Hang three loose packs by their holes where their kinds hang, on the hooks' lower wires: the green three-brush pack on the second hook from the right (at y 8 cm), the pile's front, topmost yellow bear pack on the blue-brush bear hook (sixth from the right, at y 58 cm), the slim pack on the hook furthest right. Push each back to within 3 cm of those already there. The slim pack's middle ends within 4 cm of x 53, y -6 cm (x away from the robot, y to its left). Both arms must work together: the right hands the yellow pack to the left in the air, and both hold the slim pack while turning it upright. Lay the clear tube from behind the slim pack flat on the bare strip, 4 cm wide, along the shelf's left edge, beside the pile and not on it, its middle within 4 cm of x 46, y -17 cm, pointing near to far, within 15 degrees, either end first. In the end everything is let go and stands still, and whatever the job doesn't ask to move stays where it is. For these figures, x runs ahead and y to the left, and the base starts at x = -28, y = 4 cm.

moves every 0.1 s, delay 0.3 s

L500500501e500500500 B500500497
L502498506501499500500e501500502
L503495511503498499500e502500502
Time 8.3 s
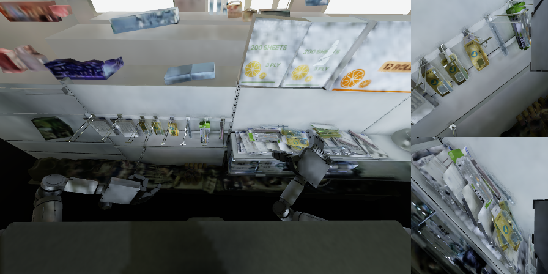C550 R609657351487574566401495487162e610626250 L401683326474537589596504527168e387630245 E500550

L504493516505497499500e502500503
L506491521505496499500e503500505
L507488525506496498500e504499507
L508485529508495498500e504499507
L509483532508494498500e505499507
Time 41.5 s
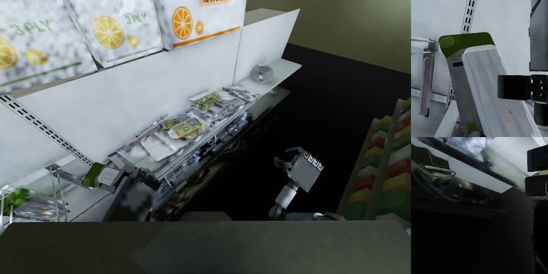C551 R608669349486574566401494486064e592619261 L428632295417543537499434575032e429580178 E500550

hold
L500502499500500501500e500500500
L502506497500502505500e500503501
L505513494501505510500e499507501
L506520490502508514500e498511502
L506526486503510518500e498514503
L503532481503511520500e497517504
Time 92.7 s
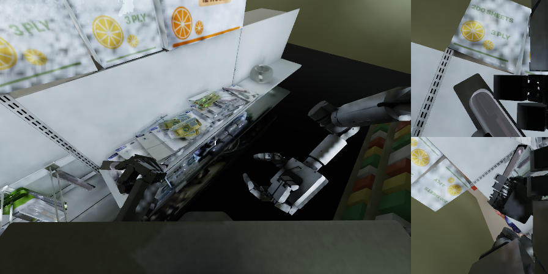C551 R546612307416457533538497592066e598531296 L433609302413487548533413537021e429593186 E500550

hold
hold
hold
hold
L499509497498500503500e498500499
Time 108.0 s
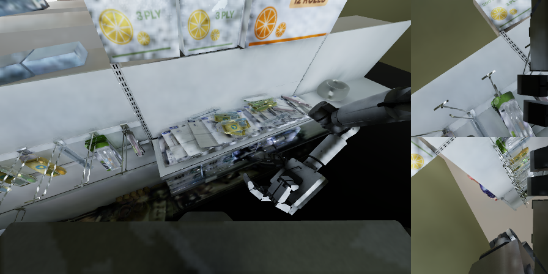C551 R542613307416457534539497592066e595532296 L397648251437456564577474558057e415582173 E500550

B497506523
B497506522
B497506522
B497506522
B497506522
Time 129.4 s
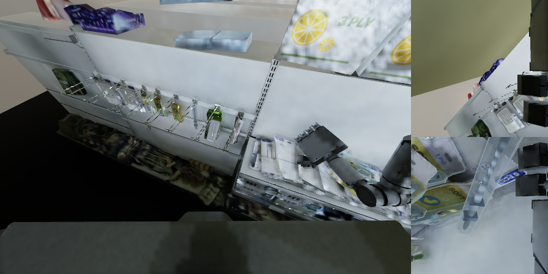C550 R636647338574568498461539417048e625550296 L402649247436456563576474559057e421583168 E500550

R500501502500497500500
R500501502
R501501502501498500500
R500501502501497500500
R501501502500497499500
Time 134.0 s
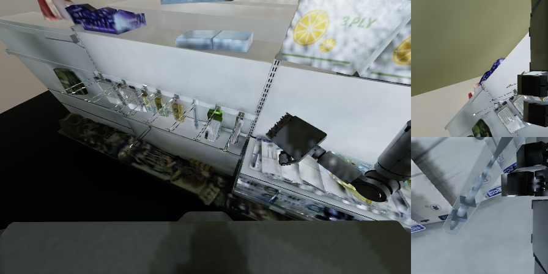C550 R587632339545584531494537407030e614539295 L403649247436456563576474559057e421583168 E500550

R461515502502475496500e488512504
R465516501502475495500e488512504
R472517500502477494500e488512503
R478515501502480494500e489511503
R484514502502483493500e491509502
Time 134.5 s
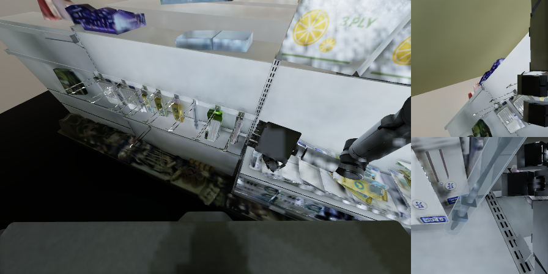C550 R569638341531583547531538413030e609543297 L403649247436456563576474559057e421583168 E500550

R489510503502488494500e493507501
R494505502502493497500e496504501
R498502501e499502500
hold
hold
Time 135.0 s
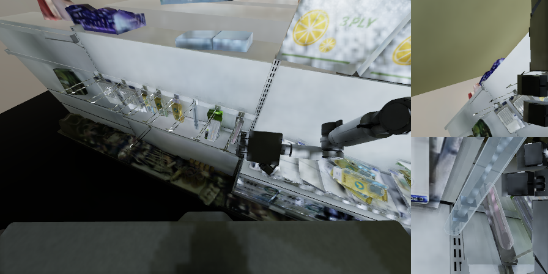C550 R557646341521577560564535432030e604549299 L403649247436456563576474559057e421583168 E500550

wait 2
R500511501e501510502
R502534502500501500500e505533504
R505551500499502500500e508548503
R505544497e507541500
R503520497e503519499
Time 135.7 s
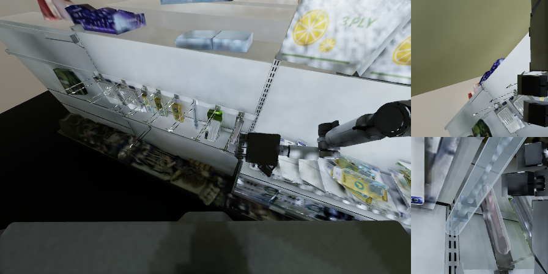C550 R557648341520577560565535433030e604551299 L403649247436456563576474559057e421583168 E500550

R501504499
hold
hold
hold
R500501500
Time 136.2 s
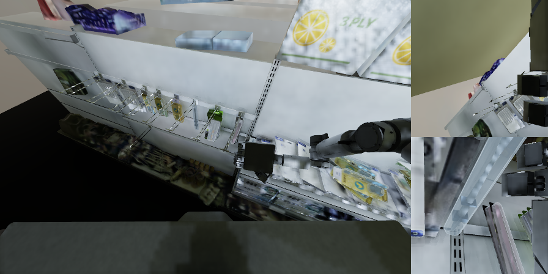C550 R558665341522578559564534431030e606566300 L403649247436456563576474559057e421583168 E500550

R500502500
R500503500
R500503500
R500503499
R500502500
R500502500
R500502500
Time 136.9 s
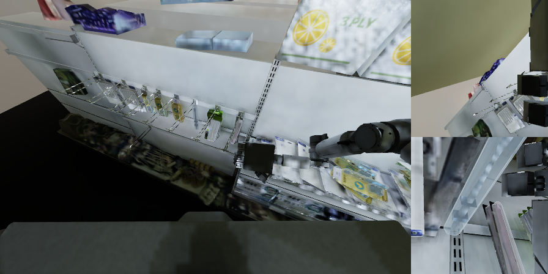C550 R558665341522577559564534432030e606567300 L403649247436456563576474559057e421583168 E500550

R500502500
R500503500
R500503500
R500502500
hold
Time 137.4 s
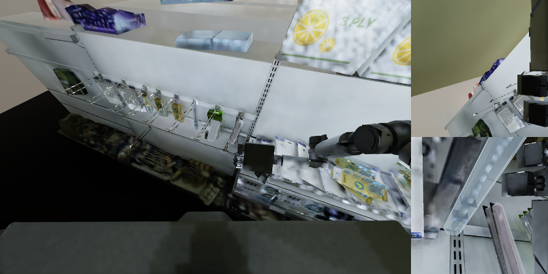C550 R558666341521577560564535432030e606568299 L403649247436456563576474559057e421583168 E500550

hold
hold
hold
R500501500500501500505
R500501500500501500505
hold
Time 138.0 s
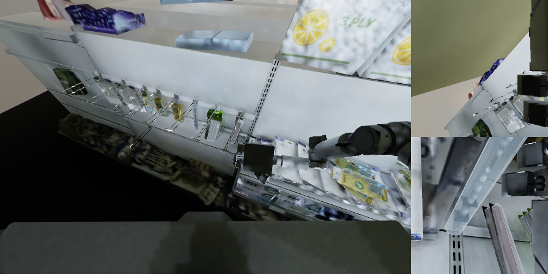C550 R558666341521577560564535432030e606569299 L403649247436456563576474559057e421583168 E500550

hold
hold
hold
R500499500500500500508
R500499500500500500508
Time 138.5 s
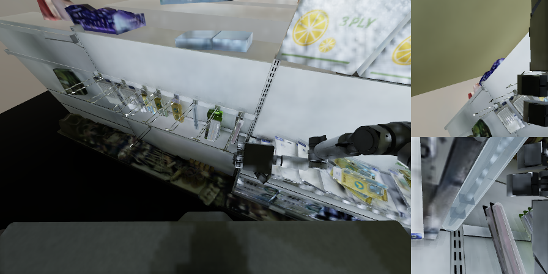C550 R558666341521577560564535432034e606569299 L403649247436456563576474559057e421583168 E500550

R502497499500500500519
R504496498500500500517
R504491499500500500520
R502487499500500500514
R501486500
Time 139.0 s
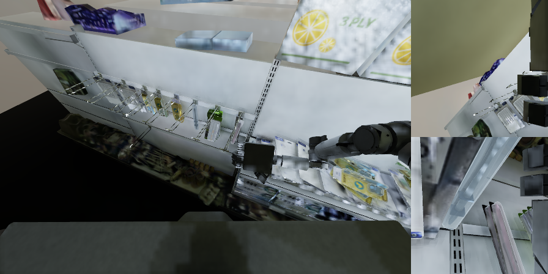C550 R558666341521577560564536432053e606568299 L403649247436456563576474559057e421583168 E500550

R502486500
R501491500
R500497500
hold
hold
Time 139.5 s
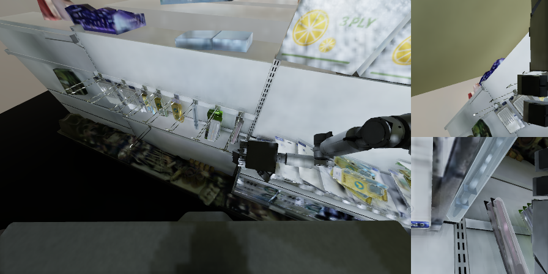C550 R560660340522578559564535431074e607562300 L403649247436456563576474559057e421583168 E500550

hold
R499493500e499493500
R496478499e496478499
R493463497e493464497
R493456495e492457494
R495459495e493460492
R497473496e495474493
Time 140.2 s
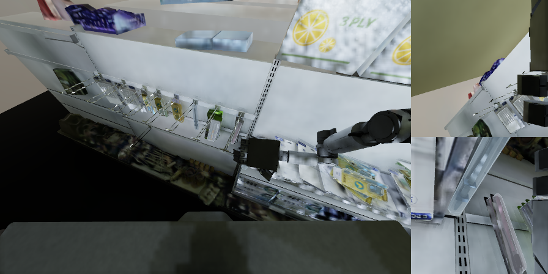C550 R559654340522578559563534431074e606556299 L403649247436456563576474559057e421583168 E500550

R499490499e498490497
R500498500
hold
hold
hold
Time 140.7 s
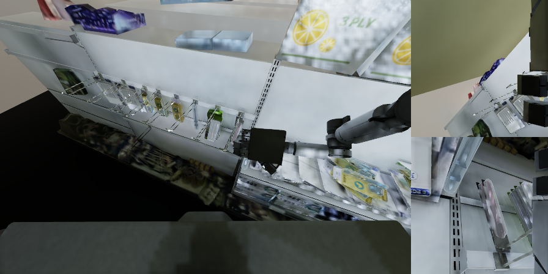C550 R557639339522577560563535431074e604541297 L403649247436456563576474559057e421583168 E500550

L500500501e502500501
L500501504500499498500e502502501
L500502509501498496500e500505502
L500502514502498493500e499509503
L499502519503498490500e499512504
L500502523503498489500e499514506
L501501527504498487500e499516507
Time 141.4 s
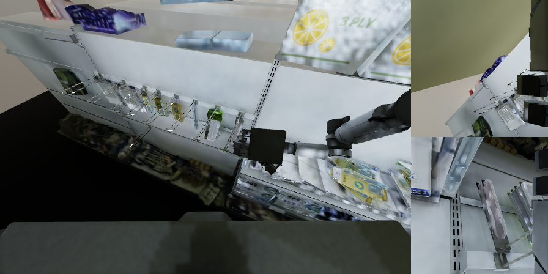C550 R557639339522577560563535431074e604541297 L402650249433459561574470561057e421585169 E500550

L501500530504498485500e498518509
L503500534504499483500e498520510
L505498537505499482500e497522512
L507496540506500481500e497523514
L509493543506502479500e497524517
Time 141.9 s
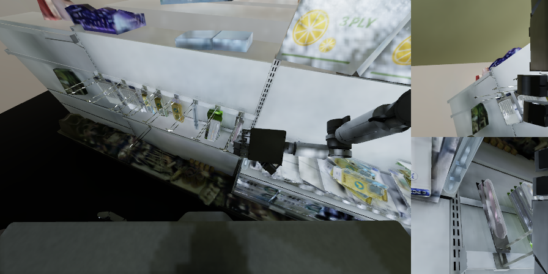C550 R557639338522577560563535431074e604541297 L402651263421474556560449561057e421593173 E500550

L512490545506504478500e497524519
L515486546506505478500e496524520
L517483546506507478500e496523522
L520478546506509477500e496523525
L522473545506510477500e497522526
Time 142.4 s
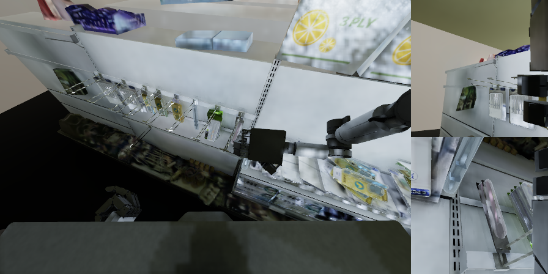C550 R557639338522577560563535431074e604541297 L406649283417499556538426555057e419604180 E500550

L524469542506512478500e496521528
L526465540506514479500e496520530
L528461536506516480500e496518531
L529457532506517481500e496516532
L530455528506518482500e496514532
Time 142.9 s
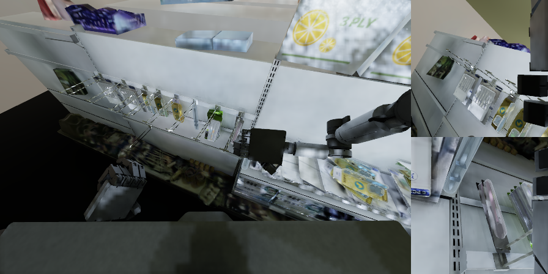C550 R557639338522577560563535431074e604541297 L419635310438529573507409542057e416617195 E500550

L530453522506519484500e496513533
L529452516506519486500e496510532
L528452511505520488500e496508531
L527453506505520489500e496506531
L524455501505519491500e496505530
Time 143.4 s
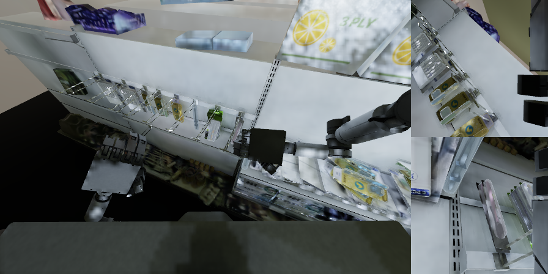C550 R557639338522577560563535431074e604541297 L435612325479536591487407534057e414625211 E500550

L523458497504519493500e497503528
L521461494504519494500e497502527
L518464492504518495500e497501525
L515467491504515496500e497500523
L513471490504514497500e498499519
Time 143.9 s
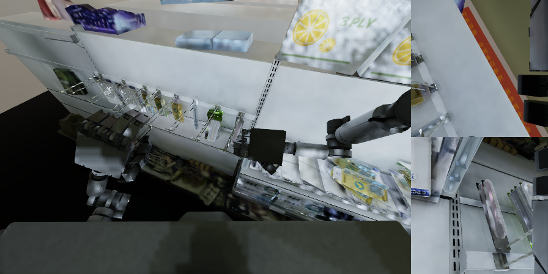C550 R557639338522577560563535431074e604541297 L449589326521530593483407533057e412627227 E500550

L512477489503513499500e498499517
L509481490502510499500e498499513
L506485492501508499500e499499510
L505490495501506500500e500499508
L503494497e500499505
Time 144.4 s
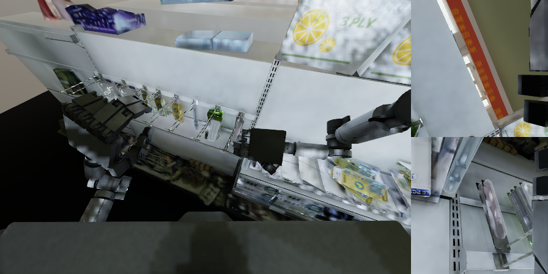C550 R557639338522577560563535431074e604541297 L457573321547523585486406533058e410627238 E500550

L501497499e500500501
hold
hold
hold
hold
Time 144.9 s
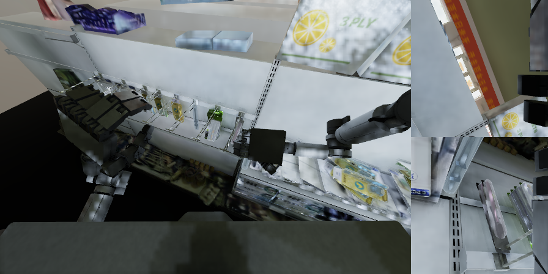C550 R557639338522577560563535431074e605541296 L458569319553521582488406532058e410627241 E500550

R513497499498502501500e507497499
R544489495493508504500e527491496
R571479487489514509500e547485491
R579471479487518514500e557484484
R566472475488518515500e552487481
R541480482493512511500e535492485
R516493493497505504500e514498493
R503499499
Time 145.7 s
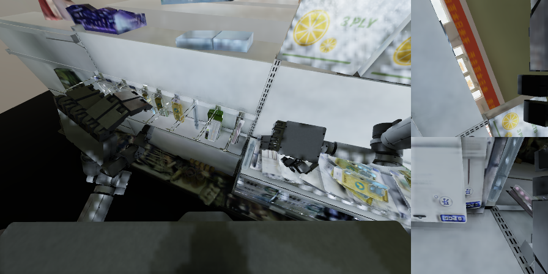C550 R585630330519590539542529414074e621536293 L458569319553521582488406532058e410627241 E500550

hold
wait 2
R506499502500501500500e503500499
R523495507501506500500e512497494
R546490512501512500500e522493486
R566486512501517500500e531491477
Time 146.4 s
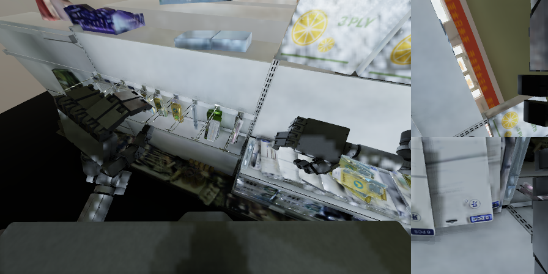C550 R593626327515593534533527410074e631534289 L458569319553521582488406532058e410627240 E500550

R581483508502522501500e538491469
R591482499501526504500e542494460
R593485488501527507500e543498453
R590490477502528510500e543505448
R582499466501528513500e539512445
